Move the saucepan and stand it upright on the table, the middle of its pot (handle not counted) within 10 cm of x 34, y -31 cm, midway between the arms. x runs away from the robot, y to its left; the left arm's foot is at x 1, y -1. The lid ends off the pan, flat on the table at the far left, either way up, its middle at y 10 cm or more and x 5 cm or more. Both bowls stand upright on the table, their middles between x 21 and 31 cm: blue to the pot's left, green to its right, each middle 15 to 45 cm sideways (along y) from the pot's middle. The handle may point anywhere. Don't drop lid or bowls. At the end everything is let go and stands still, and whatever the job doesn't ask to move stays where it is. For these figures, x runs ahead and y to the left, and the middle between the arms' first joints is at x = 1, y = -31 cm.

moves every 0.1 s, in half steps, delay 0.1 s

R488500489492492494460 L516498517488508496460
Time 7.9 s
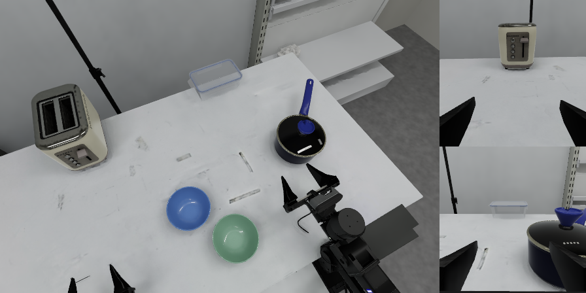C562 R558662312454499589589501546088 L426663246461508592592500539088

R478500477484484487460 L533498533478516491460
R459500461471470478474 L554486557466526487474
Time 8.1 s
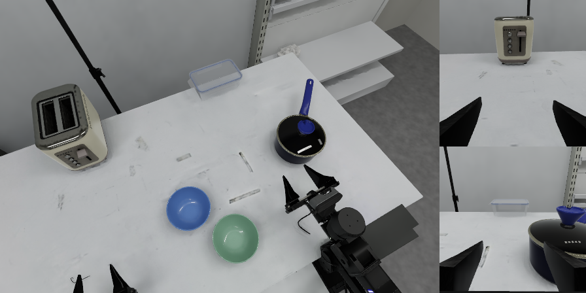C562 R557661311451504587587501549055 L430665249467518593594500534055

R446504447462460469493 L564482571457530482493
R441508440458456465500 L572488578452534480500
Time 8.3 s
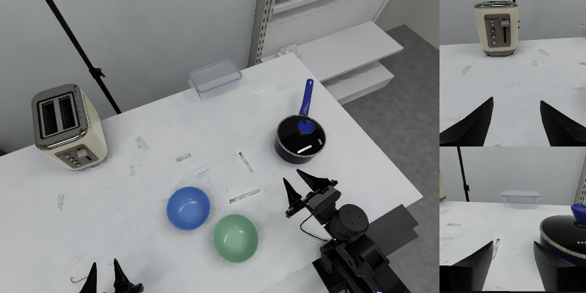C562 R552661306441519579580500560049 L436663256478532592597499524048

R442512438456456464500 L575496577448536478500
R444514439456456464500 L580504575447538477500
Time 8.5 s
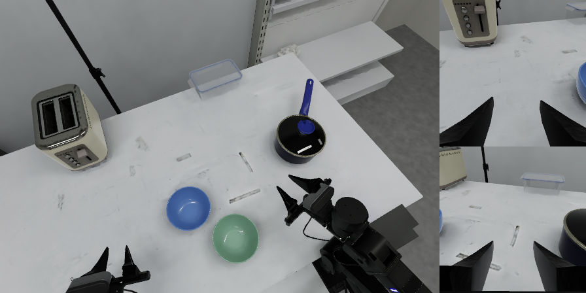C562 R546661301434537566571501571049 L442662264491549587599495513048

R444510438457456466500 L581506573447538477500
R444512438457456466500 L581514571446538479500
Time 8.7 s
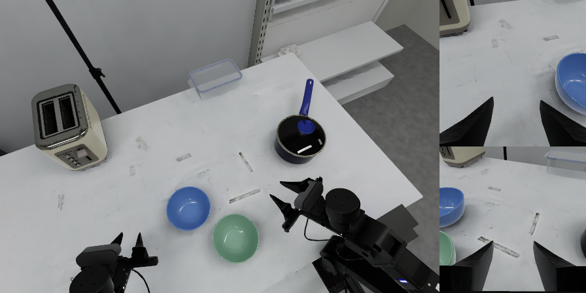C562 R541662297431549553563503578049 L448663270502560580599491505048

R446514439457456466500 L579520570446538479500
R447520441458456467500 L560530549456532482500
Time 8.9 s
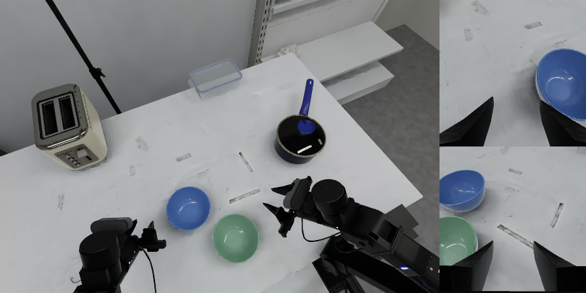C562 R536662292431564535552509585049 L455664278515572567599484495048

R447522441458454467500 L543536531464524486500
R462524456466462474500 L522520514481514493500
